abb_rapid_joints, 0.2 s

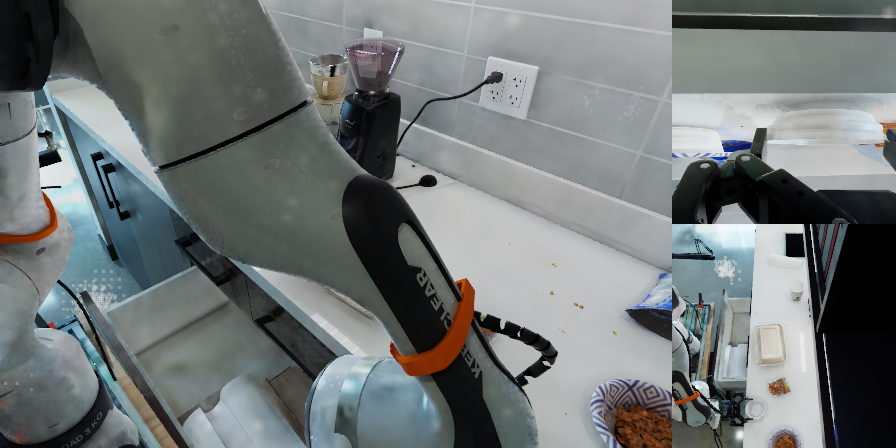R joints -40 18 -21 -138 104 123 -149, 396 -391 24, 86 3 -50, -2 100 2, 86. Camera 32 -481 576, 57 58 -58, 71 -70 0
MoveAbsJ [-40.3,18.2,-20.6,-138.2,103.8,122.8,-149.2], vmax, fine, tool0;
g_MoveTo 85.8;

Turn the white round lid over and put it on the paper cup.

MoveAbsJ [-37.4,6.1,-20.3,-141.9,96.5,132.3,-132.5], vmax, fine, tool0;
g_MoveTo 45.6;
